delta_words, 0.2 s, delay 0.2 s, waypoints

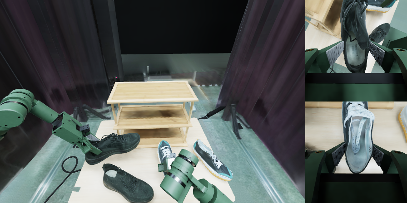R 87 662 362, -5 91 41, 100 2 7, 60. L -260 525 395, 40 90 18, 42 -1 -91, 63. Base. Camera 750, 0 56 83, 100 0 0

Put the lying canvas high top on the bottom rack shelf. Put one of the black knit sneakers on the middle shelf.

R right 0 tipaway 0 close 40 L right 17 up 40 near 10 ccw 9 close 39 B500500500
